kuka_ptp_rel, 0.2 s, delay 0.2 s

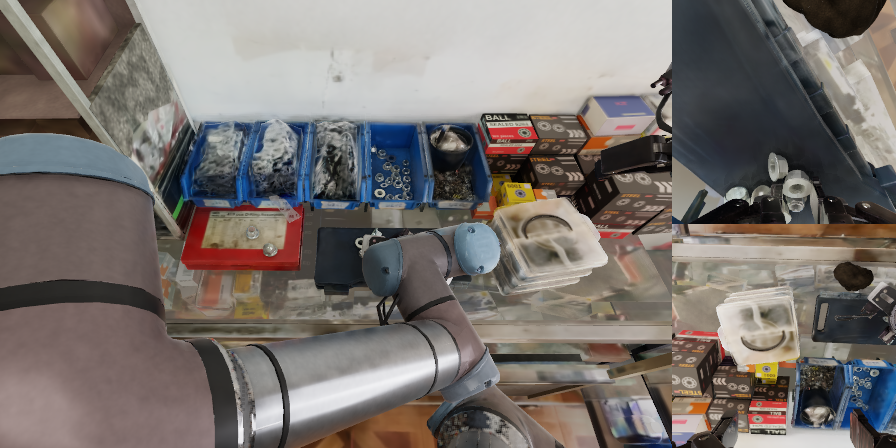R joints 45 -127 110 -95 -71 -41, 372 -366 433, 49 -1 -87, -1 100 -2, 87. L joints 21 -65 105 -114 -60 -129, 436 -76 64, 38 39 -84, -81 57 -10, 25. Camera 79 3 765, 54 1 -84, 1 -100 -1

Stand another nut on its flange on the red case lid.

L: PTP_REL {A1 -0.02, A2 -0.61, A3 -0.51, A4 1.14, A5 -0.01, A6 -0.03}
L: GRIP(0.2)
